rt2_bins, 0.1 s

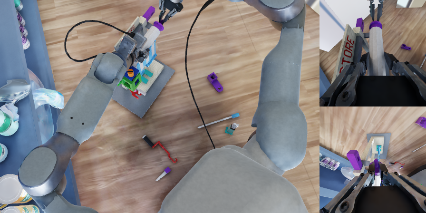R 559 -426 364, 8 41 -91, -97 -17 -16, 12. L 538 -306 365, 21 -66 -72, -98 -17 -14, 43. Camera 116 44 1433, 19 -20 -96, -72 -69 0

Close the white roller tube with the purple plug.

0 127 130 128 127 128 128 255 128 128 128 128 128 128 255
